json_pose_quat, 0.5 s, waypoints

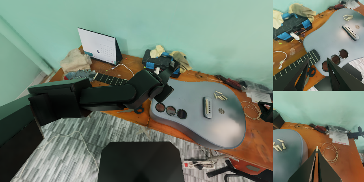R 405 -520 127, 81 -12 -57, -17 -98 -4, 5. L 453 -80 179, 38 -48 -79, -78 -62 0, 50. Base. Camera 217 28 573, 50 0 -87, 0 -100 0
{"right": {"position": [0.405, -0.520, 0.127], "rotation": [0.022, 0.882, -0.085, 0.462], "gripper": 0.005}, "left": {"position": [0.453, -0.080, 0.179], "rotation": [0.142, 0.853, -0.409, 0.291], "gripper": 0.050}, "base": [0.000, 0.000, 0.000]}

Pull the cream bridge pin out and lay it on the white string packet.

{"right": {"position": [0.427, -0.633, 0.045], "rotation": [0.032, 0.895, -0.079, 0.438], "gripper": 0.000}, "left": {"position": [0.454, -0.079, 0.179], "rotation": [0.141, 0.853, -0.409, 0.291]}}
